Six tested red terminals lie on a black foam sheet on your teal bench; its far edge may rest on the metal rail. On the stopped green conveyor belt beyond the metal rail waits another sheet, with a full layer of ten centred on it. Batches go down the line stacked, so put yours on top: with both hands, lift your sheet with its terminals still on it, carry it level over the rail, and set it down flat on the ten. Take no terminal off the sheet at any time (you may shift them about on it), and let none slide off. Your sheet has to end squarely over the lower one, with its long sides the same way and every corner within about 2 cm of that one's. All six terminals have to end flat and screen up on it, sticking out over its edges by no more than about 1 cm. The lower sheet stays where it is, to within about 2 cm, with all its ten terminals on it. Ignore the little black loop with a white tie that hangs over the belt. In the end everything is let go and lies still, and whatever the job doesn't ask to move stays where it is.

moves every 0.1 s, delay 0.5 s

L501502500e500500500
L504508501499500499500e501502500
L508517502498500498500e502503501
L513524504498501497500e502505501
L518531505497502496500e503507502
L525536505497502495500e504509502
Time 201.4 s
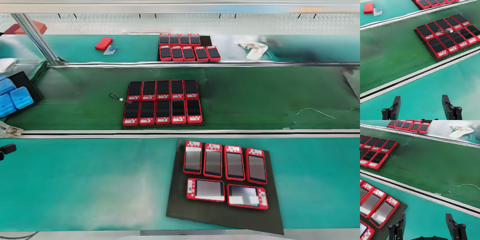C557 R612582295465559573592505540070e601571179 L398582293533558575592498462070e410564171

L532539505497502495500e506510502
L539541504496503494500e506511502
L546541504496505493500e506512504
L553540504497505493500e507512504
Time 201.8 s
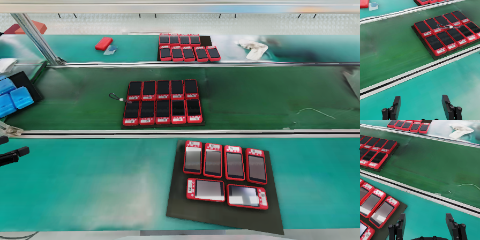C557 R612582295465559573592505540070e601571179 L401590294534559573592494461070e411565171

L559537503498506493500e508512503
L566533501498507492500e508512504
L569527500499507492500e509512504
L573521498500507492500e509512503
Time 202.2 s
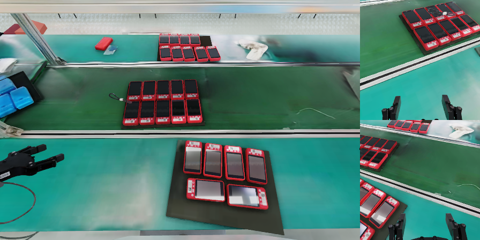C557 R612582295465559573592505540070e601571179 L413606295541561568590486459070e413569172

L574515496500507492500e509511504
L573508495501507492500e509511504
L571502494502507492500e509511504
L568497492502507492500e508510504
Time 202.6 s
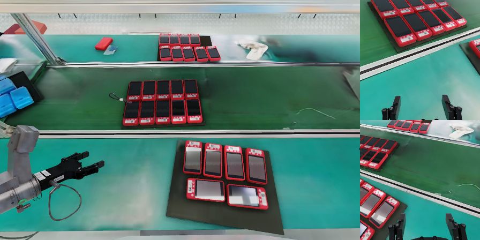C557 R612582295465559573592505540070e601571179 L436621296551559563585477453070e416574174

L562493492502506492500e507509504
L554490492502505493500e506508504
L546489493502505494500e505507503
L537489494503504495500e504506503
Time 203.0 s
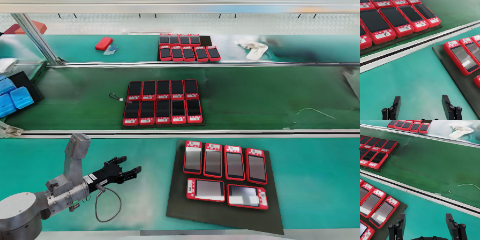C557 R612582295465559573592505540070e601571179 L468628294563552557577469444070e419579175

L527491496502502497500e503504502
L517494497e502502501
L507496499e501502501
L502498500
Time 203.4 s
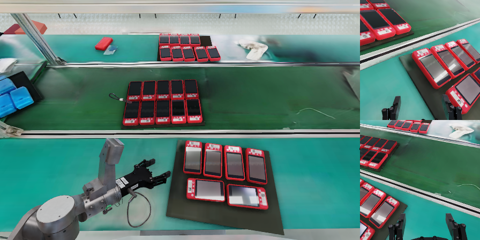C557 R612582295465559573592505540070e601571179 L489625291572545553569464438070e422582176

hold
hold
hold
R498508498499500501500e496501498
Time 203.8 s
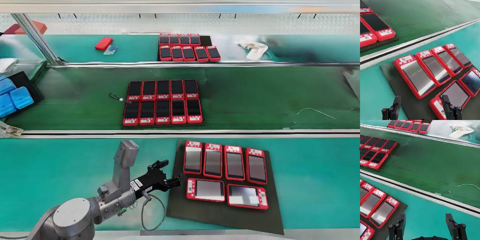C557 R612582295465559573592505540070e601571179 L497623290574543553567463436070e423583177

R492528492498500505500e485504492
R481552484497500509500e471506485
R467569476496500514500e459507481
R450573473496499517500e452506481
R438567474498499518500e449505483
R434553478500499517500e451502487
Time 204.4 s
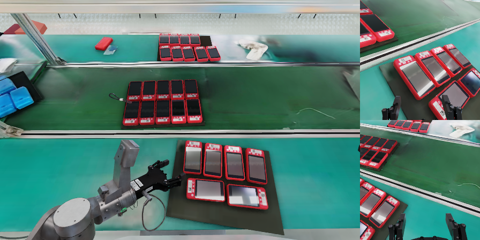C557 R611587294464559572591507540070e597572177 L497622290574542553567463436070e423583177

R441536484501500514500e459500491
R460520491501500510500e473499495
R483507496500500505500e489499498
R496502499
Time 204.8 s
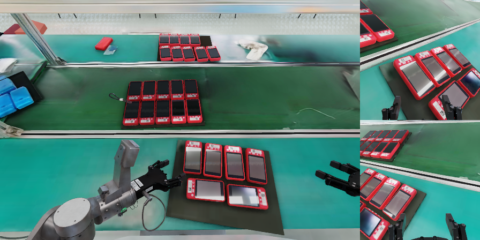C557 R593614284451553570587526542070e582574171 L497622290574542553567463436070e423583177

hold
hold
hold
R498505499 L501506500
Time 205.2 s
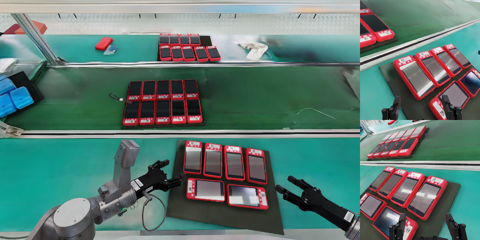C557 R576624280444544570583537542070e570575168 L497622290574542553567463436070e423583177

R498509499 L501511501499499501500
R498509499500501500500e512489495 L501512500
R498508500e517485493 L502510500
R496511496 L502510500
R497510498 L502510500
R498508500 L502509500
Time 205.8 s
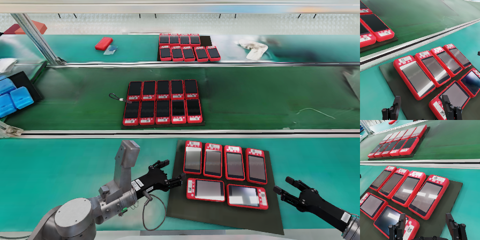C557 R576625279444544570582538542070e571574168 L497624290573543553568463436070e423583177

R498507501e512493499 L502508500
R499506501e513492498 L502507500499499500500
R498507497 L501507499
R498506499 L501506499
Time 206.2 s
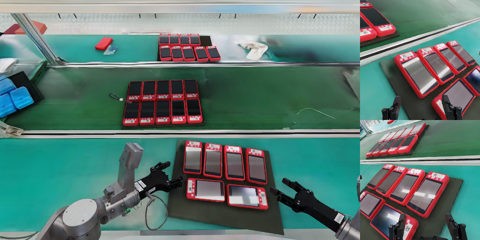C557 R575629279445545570583538542070e575571166 L498628290573543553568463437070e424584178

R499505500 L501506500
R499504501 L501505500
R499504500 L501504500
R499504500e506497499 L501504500
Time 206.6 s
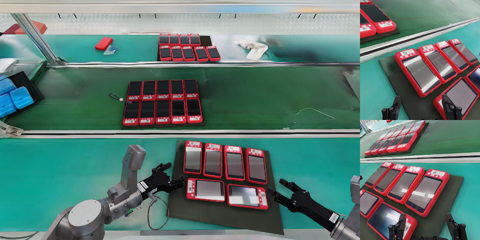C557 R574631280445544570583537542070e577570166 L499631290572544553568463437070e425585178

R500504501e507496499 L501504500
R499504499 L500504500
R499503499 L500504500
R500503500 L500503500
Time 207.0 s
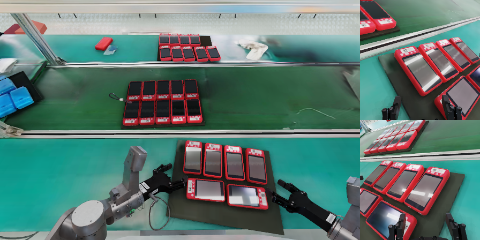C557 R574633279444544570583538542070e577571167 L499633290572544553569462438070e425585178

R500503500 L501503499
R500503500 L501504499
R500503500 L500504499
R500503500 L500504499500500501500
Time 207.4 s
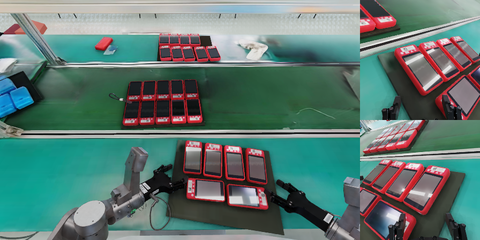C557 R573634280444544570583538542070e579570167 L499634290572544553569462438070e425585179

R499502500 L500503499
R499502500500500499500 L501503499
L500502499
hold
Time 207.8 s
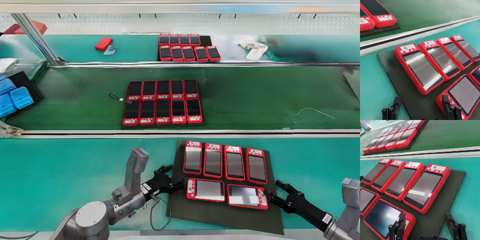C557 R573635279444544570583538542070e579570167 L499635289572544553569462438070e425586179

hold
hold
R498501500 L502502499
R495502500 L505503498499500500500
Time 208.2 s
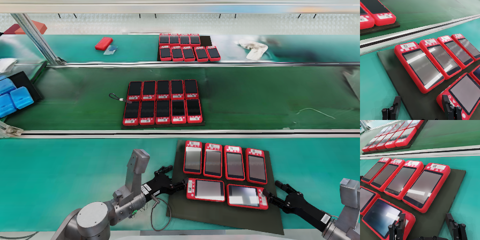C557 R573636279445545570583537542070e579571167 L500636289572544553569463438070e426586179

R492500499500499501500 L507502496498501499500
R488499499500498503500 L509500494498502498500
R485497499500497504500 L512498492498503497500
R481495499500496504500 L515496490498504496500
R481494500501496504500 L515494491499503495500
R481493501502496504500 L515492492500503495500
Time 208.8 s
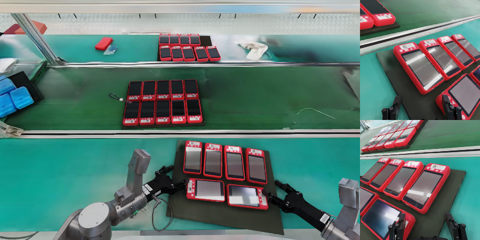C557 R573636280445545571584536541071e578571167 L500636289572544554569463438070e426586179

R481490501502495504500 L516488493500503495500
R481487502502495504500e505497500 L516485493500503495500
R480479503502496504500 L515477494500503495500
R480472503503496504500 L515470494500504495500
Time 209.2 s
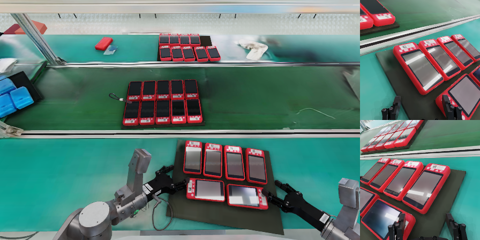C557 R573636280446545571584537541071e578571167 L500636290572544553569463438071e426586179

R478465507504495504500 L513462499501504494500
R476462511503495504500 L511459502501504493500
R473462516503496504500 L508459507501504493500
R472465518503496504500 L507461509501505494500
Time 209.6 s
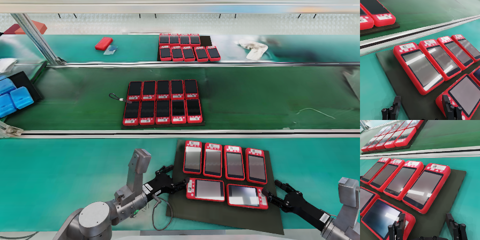C557 R573635280445546570583537541071e579570167 L500635290572545554569463438071e426586179

R475474512504495504500 L511471503502505494500
R480481506504495504500 L516478497502504493500
R483487502503496504500 L518484492501505493500
R483487501503496504500 L518484491500505493500
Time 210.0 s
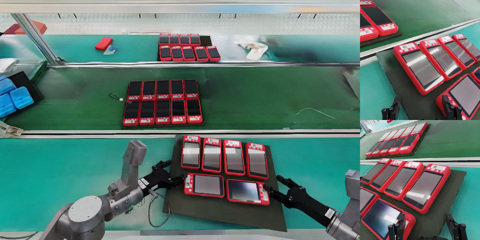C557 R570627283445545570583537541071e579568165 L498627292571545554570463439071e425586179

R483487501503496504500 L518485491500505493500
R483487502503496504500 L518485491500504494500
R483487502503496504500 L518485491501504494500
R483487502503496504500 L518484492501504494500
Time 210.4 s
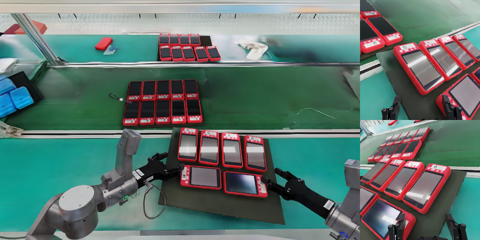C557 R568622286445545570583537541071e579568166 L496623296571545554570464438071e425588182

R483487502503496504500 L518485492501504493500
R483487501503496504500 L518485492500505494500
R483487501503496504500 L518486491500505494500
R483487502503496504500 L518485491501504494500
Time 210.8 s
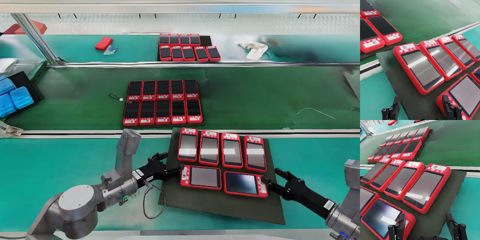C557 R568622286445545570583537541071e579568166 L496623296571545554570464438071e425588182

R483487502503496504500 L518485491501504493500
R483487502503496504500 L518485491500504493500
R483487502503495504500 L518485492500504494500
R483487501503495504500 L518485492500505494500
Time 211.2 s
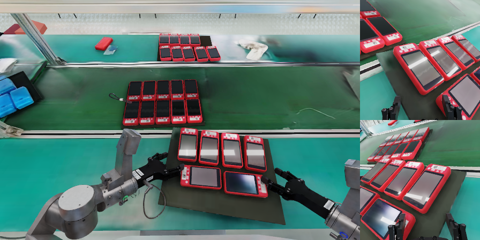C557 R568622286445545570583537541071e579568166 L496623296571545554570464438071e425588182

R483487501503496504500 L518485492501505494500
R483487501503496504500 L518485492501504493500
R483487501503496504500 L518485491501504493500
R483487501503496504500 L518486490500504494500
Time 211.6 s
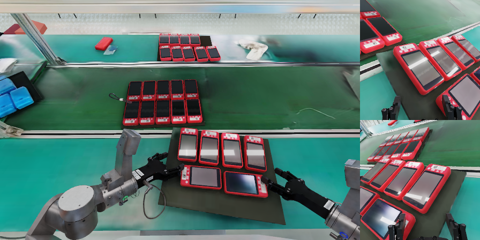C557 R568622286445545570583537541071e579568166 L496622296571545554570464438071e425588182

R483487501503496504500 L518486491500505494500
R483487501503496504500 L518486491500505494500
R483487501503495504500 L518486491500504494500
R483487501503495504500 L518486491500504494500
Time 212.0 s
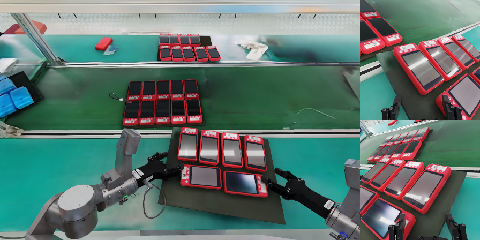C557 R568622286445545570583537541071e579568166 L496622296571545554570464438071e425588182

R483487501503496504500 L518486491500504494500
R483488501503496505500 L518486491500505494500
R483488501503496505500 L518486491501505494500
R483488501503496504500 L518485491501504494500
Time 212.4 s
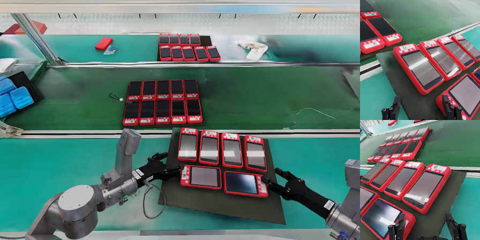C557 R568622286445545570583537541071e579568166 L496622296571545554570464438071e425588182

R483488501503496504500 L518486491500504493500
R483488501503495504500 L518486491500504494500
R483488501503495504500 L518486491500504494500
R483488501503496504500 L518486491500505494500
